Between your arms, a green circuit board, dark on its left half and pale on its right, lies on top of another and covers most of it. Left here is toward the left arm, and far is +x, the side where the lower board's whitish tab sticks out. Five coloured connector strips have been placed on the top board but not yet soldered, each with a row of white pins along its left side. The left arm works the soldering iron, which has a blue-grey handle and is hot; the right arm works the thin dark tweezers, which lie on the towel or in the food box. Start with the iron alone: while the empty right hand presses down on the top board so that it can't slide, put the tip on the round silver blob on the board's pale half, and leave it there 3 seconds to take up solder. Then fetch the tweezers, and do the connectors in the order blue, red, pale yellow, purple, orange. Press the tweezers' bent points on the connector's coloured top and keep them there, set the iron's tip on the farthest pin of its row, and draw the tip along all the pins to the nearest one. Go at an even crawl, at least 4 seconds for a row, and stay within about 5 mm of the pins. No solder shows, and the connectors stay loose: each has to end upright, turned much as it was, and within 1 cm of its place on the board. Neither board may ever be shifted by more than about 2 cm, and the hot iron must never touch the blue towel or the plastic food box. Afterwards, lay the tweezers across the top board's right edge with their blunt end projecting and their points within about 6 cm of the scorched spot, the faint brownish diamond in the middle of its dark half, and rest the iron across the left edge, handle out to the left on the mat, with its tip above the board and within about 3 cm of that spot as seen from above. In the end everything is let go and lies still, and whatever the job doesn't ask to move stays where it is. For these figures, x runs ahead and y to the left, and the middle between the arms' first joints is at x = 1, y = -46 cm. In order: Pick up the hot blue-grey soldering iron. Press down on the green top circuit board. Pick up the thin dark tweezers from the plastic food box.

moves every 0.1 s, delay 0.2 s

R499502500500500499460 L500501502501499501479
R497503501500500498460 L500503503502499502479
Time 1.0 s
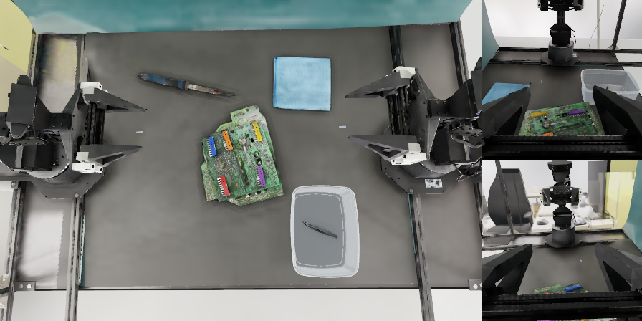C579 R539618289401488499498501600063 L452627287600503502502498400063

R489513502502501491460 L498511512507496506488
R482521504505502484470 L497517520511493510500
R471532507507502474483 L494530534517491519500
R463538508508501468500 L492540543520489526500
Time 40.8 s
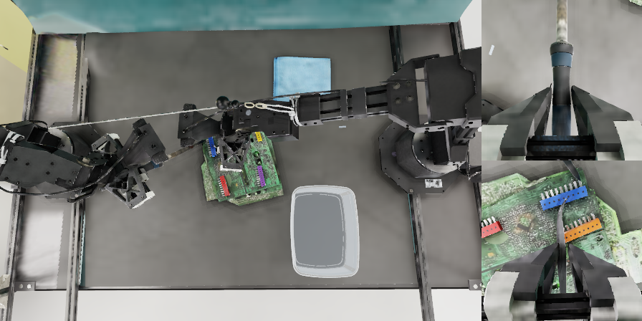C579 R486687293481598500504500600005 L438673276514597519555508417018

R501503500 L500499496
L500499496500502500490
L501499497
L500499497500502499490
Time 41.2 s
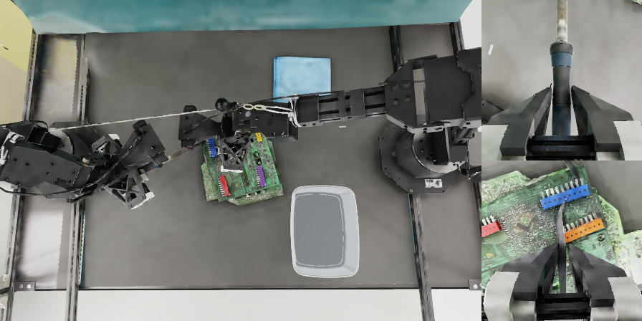C579 R486688293482598500504500600005 L438673275514597518554508416018

L501499498
L501499498500502499490
hold
L500500499
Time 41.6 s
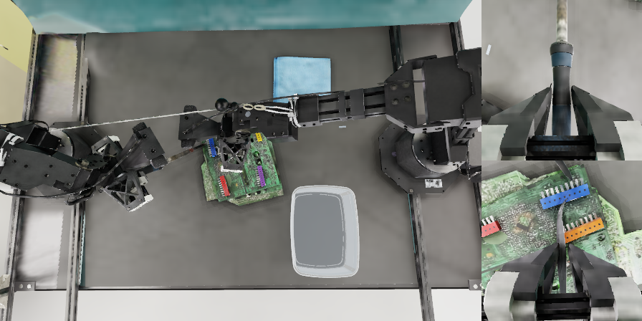C579 R486688293482598500504500600005 L438673274514597518552508415018

L501499498500502500490
hold
L500499499
L500500498500502500490
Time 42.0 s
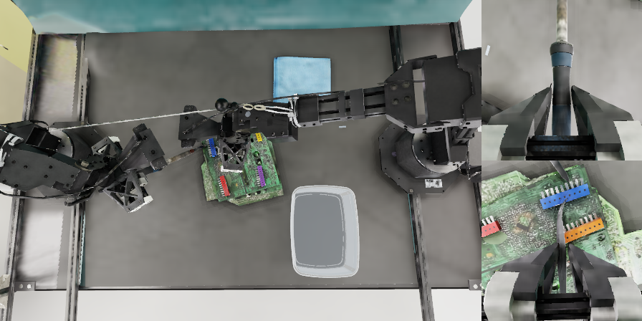C579 R486688293482598500504500600005 L438673274515597518551508414018

L500500498
L500499498
L500499498500502500490
L500499498
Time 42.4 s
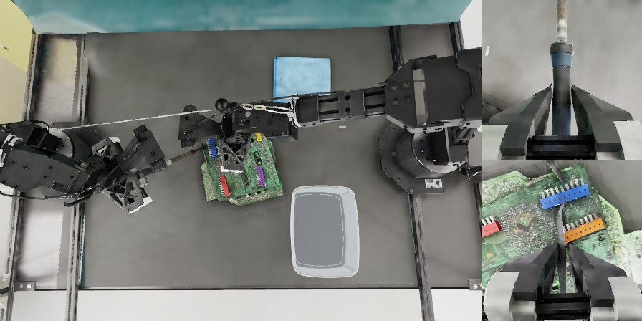C579 R486688293482598500504500600005 L438673274515597518550508414018

hold
L500499498
L500500498500502500490
L500499498
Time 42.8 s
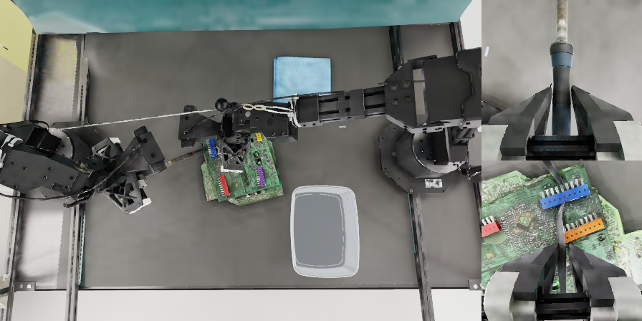C579 R486688293482598500504500600005 L438673273515597518549509413018

L501499498
L501500498500502500490
L500500498
hold
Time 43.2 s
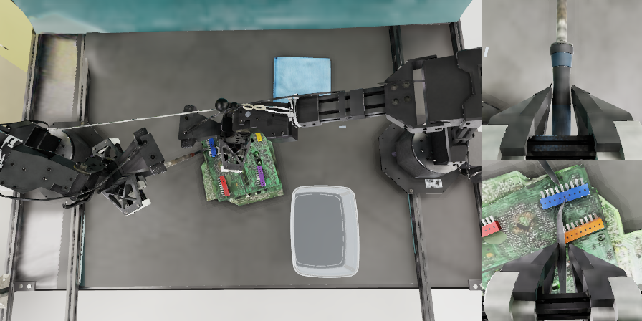C579 R486688293482598500504500600005 L438673273515597518547509412018

L500499498500502500490
L501499498
L501499498
L501499498
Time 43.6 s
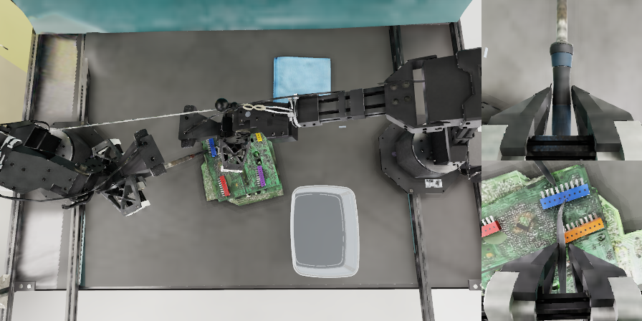C579 R486688293482598500504500600005 L438673272515597518546509411018

L500500498500502499490
L500500498
L500499498
R500500499 L500499499500502500490
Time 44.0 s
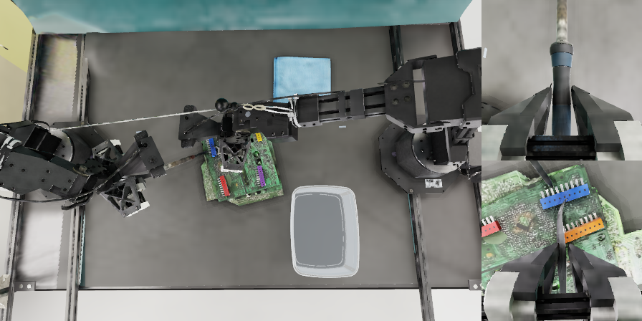C579 R486688293482598500504500600005 L438673272516597517545509411018

L500500500
L501499499
L500500498500502500490
hold
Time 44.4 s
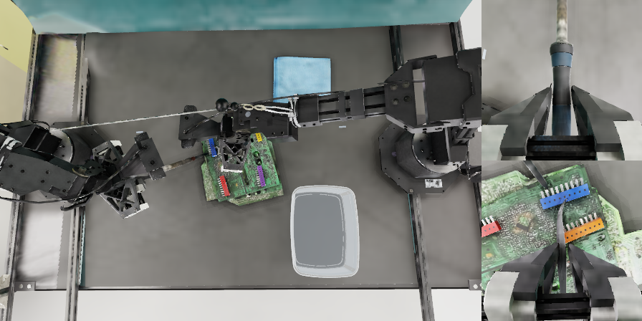C579 R486688293482598500504500600005 L438673272516597517543509410018

hold
L500500499
L500500499500502500490
L501499498
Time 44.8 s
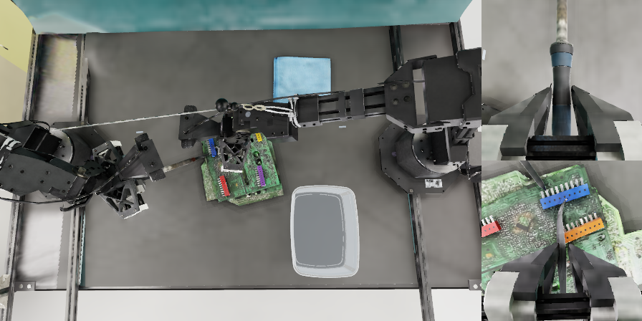C579 R486688293482598501504500600005 L438673271516597517542509410018

hold
L500500499500502500490
L500499498
hold
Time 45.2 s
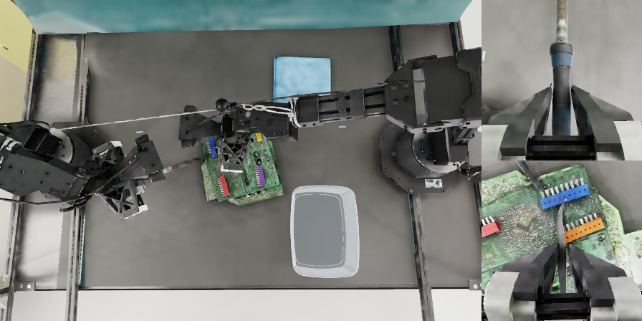C579 R486688293482598501504500600005 L438673271516597517540509409018

hold
hold
hold
hold
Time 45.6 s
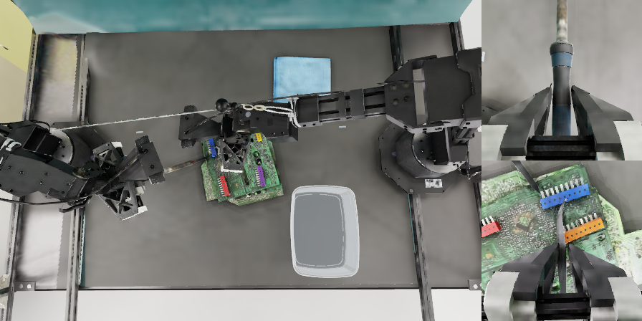C579 R486688293482598501504500600005 L438673271516597517539509409018

L501496500499500498490
L501492500498500497490
L501486500497498493490
L499482500496495491490
R500501500 L498488502498486492490
L497497505500478494490
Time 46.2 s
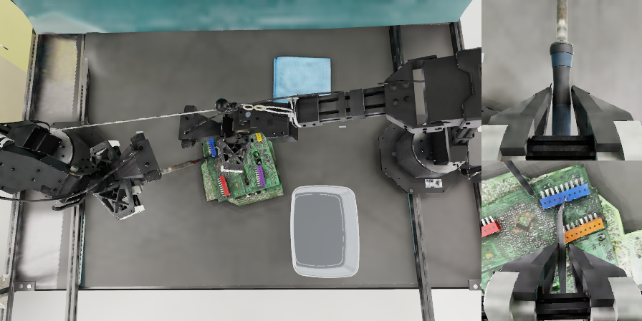C579 R486688293482598501504500600005 L438669270523596514542503409018

R500502500 L502504509501476496490
R500502500 L508506511502478497490
R500503500 L506508511502487500490
R500504500 L504507509502496502490
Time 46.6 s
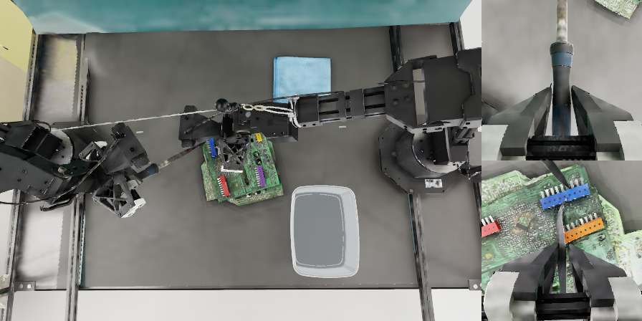C579 R486688293481598501504500600005 L439668272525595519564499424018

R500503500 L501507508501502505490
R500504500 L499509508501506507490
R501503500 L498508507501507507490
R501503500 L497508507501507506490
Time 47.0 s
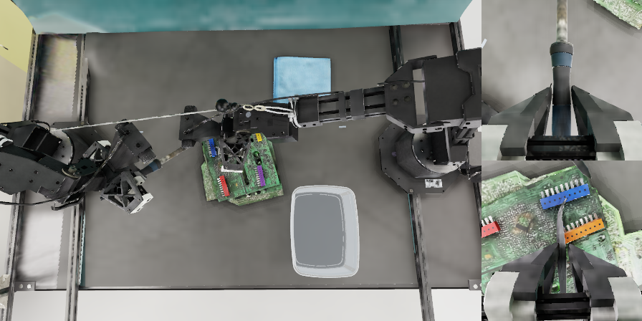C579 R486688293481598501504500600005 L439670274521596520563503423018

R500502500 L497507506501505504490
L498506505500502503490
L497506505
L497506505
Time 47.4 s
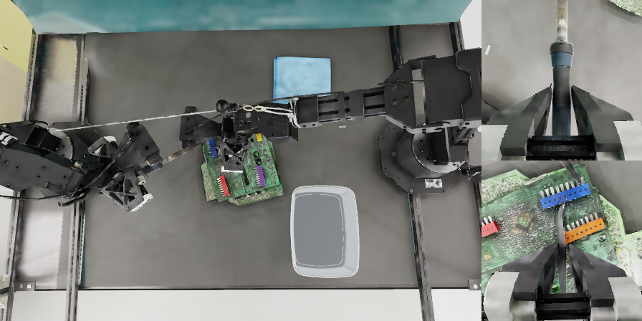C579 R486689293481598501504500600005 L439671274519596519556505418018

L497505504
L497504504
L498505504
L497504504
L497503502
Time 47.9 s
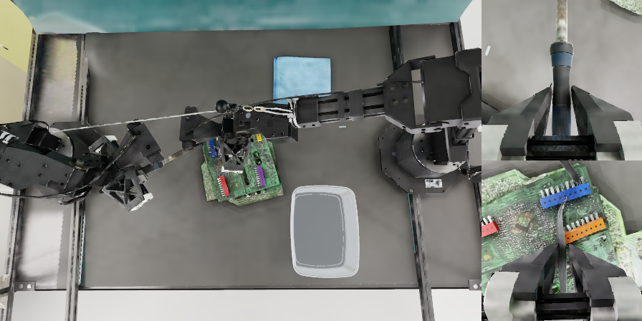C579 R487689293482598501504500600005 L439671275518597519557505418018

L499501501
hold
hold
hold
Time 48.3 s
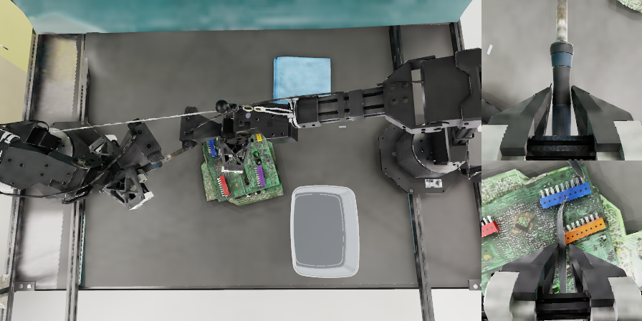C579 R487689293482598501504500600005 L438672276517597519557506418018

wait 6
L500500500
hold
L500502502500502501490
L498503503500503503490
L498503503500503503490
L499502502
L499502501
L499501499
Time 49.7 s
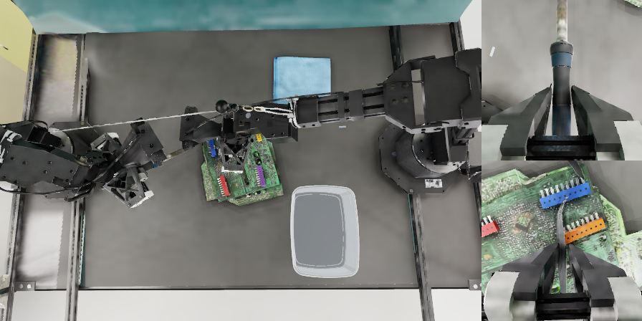C579 R487689293482598501504500600005 L438673277515597519554508416018

L499501498500501500490
L499501498
R500500500 L499501498500502500490
L499501497
L499500497
L499500496500502500490
L499500496
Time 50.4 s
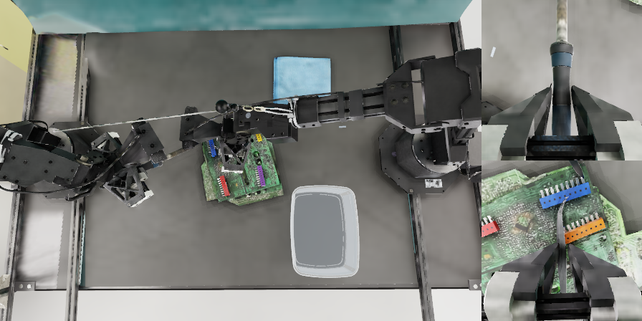C579 R487689293482598501504500600005 L438673277515597519554508416018

L500499496500503500490
L499500496500503500490
L499500495
L499500495
L499500495500502500490
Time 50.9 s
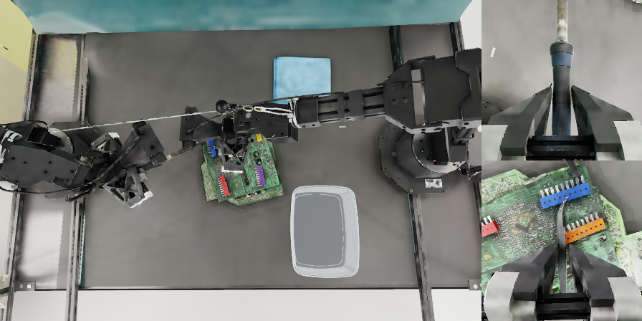C579 R487689293482598501504500600005 L438673276515597519552508415018

L499500496
L499500496500503500490
L499500496
L499500496
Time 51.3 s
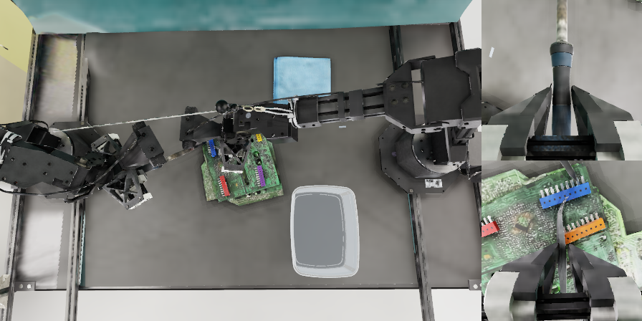C579 R487689293482598501504500600005 L438673276515597519551508415018

R500500500 L500500496
L500500497500502500490
L500500498
L500500498
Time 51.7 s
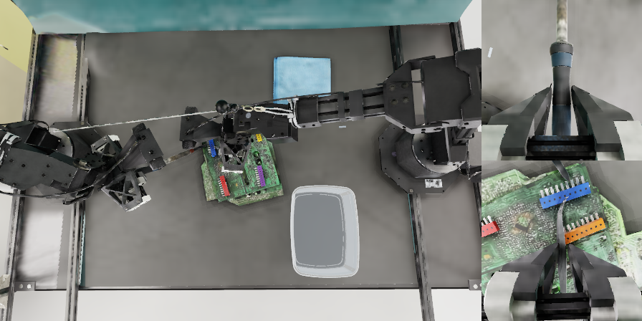C579 R487689293482598501504500600005 L438673275515597518549509413018

L500500498500502500490
hold
L500500498500502500490
L500499498
